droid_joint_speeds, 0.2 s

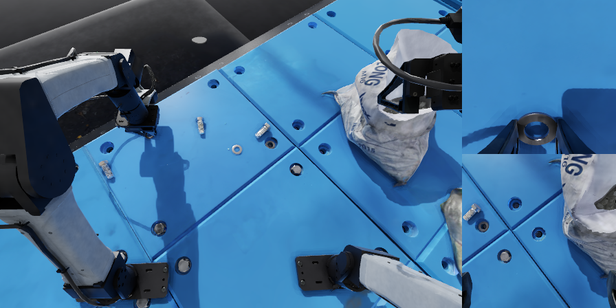R joints -14 77 97 -84 -7 -12, 272 -295 300, 46 2 -89, 0 -100 -2, 98. L joints -2 120 86 -57 0 0, 385 237 14, -2 0 -100, -3 -100 0, 29. Camera 67 13 566, 40 -3 -92, -4 -100 2

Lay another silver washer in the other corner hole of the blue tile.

[0.00, 0.00, 0.00, 0.00, 0.00, 0.00, 0.00, 0.16, -0.20, 0.19, -0.41, 0.00, 0.17, 0.77]
